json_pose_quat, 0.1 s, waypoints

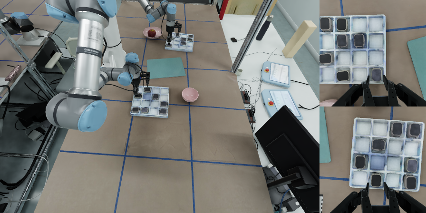R 213 -354 59, 0 0 -100, 8 -100 0, 47. L 431 278 55, 0 0 -100, -11 -99 -1, 47. Camera 408 -1126 995, -2 57 -82, 100 6 2
{"right": {"position": [0.213, -0.354, 0.059], "rotation": [0.001, -0.999, -0.039, 0.001], "gripper": 0.047}, "left": {"position": [0.431, 0.278, 0.055], "rotation": [0.003, -0.998, 0.056, -0.001], "gripper": 0.047}}

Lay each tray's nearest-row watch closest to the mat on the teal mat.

{"right": {"position": [0.212, -0.352, 0.055], "rotation": [0.000, -0.999, -0.041, 0.001]}, "left": {"position": [0.431, 0.275, 0.051], "rotation": [0.002, -0.999, 0.049, -0.001], "gripper": 0.046}}
